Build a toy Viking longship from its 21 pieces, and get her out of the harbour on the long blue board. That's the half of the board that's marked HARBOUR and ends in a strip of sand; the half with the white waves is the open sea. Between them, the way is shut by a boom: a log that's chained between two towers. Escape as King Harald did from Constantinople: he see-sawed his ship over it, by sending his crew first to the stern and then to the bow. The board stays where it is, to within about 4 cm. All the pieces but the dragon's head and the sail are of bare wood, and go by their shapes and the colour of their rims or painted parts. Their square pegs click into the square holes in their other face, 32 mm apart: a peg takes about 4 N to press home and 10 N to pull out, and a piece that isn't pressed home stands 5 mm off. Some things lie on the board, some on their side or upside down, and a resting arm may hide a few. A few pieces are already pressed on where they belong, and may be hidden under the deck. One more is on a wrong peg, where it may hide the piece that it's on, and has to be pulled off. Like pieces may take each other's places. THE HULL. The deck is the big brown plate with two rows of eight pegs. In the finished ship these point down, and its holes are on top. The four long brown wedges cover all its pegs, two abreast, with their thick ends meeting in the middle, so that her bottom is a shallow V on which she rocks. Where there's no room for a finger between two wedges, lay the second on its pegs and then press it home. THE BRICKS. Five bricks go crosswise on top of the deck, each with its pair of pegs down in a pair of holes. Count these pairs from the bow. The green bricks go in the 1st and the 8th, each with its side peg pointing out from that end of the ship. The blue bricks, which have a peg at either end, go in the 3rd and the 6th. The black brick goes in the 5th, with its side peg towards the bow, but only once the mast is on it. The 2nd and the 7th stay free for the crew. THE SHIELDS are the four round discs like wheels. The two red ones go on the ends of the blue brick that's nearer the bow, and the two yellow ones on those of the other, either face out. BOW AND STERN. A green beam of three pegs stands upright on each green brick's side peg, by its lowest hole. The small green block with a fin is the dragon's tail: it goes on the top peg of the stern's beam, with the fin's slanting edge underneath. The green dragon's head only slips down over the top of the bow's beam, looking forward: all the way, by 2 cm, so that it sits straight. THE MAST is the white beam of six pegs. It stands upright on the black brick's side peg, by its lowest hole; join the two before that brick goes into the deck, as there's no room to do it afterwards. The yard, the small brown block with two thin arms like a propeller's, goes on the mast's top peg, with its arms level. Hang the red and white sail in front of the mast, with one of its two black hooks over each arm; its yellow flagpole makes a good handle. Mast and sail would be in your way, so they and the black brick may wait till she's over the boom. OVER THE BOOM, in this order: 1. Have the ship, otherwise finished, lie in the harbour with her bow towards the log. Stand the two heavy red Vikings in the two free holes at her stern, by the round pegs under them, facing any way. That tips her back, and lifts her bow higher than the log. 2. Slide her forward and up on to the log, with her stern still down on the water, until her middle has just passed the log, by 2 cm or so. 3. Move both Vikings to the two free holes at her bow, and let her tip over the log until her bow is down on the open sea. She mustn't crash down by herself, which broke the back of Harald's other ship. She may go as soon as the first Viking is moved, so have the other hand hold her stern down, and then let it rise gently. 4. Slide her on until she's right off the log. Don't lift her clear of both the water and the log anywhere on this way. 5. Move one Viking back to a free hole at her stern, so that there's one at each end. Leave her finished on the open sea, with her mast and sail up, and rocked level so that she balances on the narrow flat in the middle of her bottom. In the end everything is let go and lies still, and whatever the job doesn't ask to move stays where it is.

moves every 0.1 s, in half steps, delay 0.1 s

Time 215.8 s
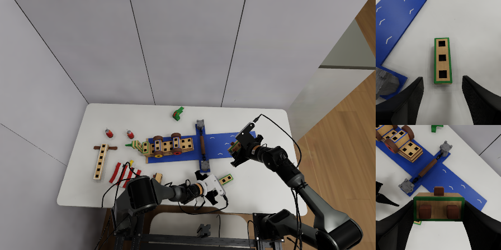C561 R551715339469582548573488568063 L534764310562571534546503411055

hold
L512512505
L523524510
L535530515
L542526519
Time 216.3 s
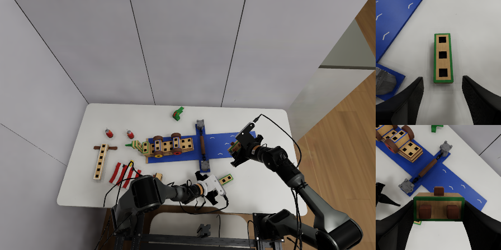C561 R551715339469582548573488568063 L535768311561572534547502412055

L542522519
L541522520
L529510515
L519500512
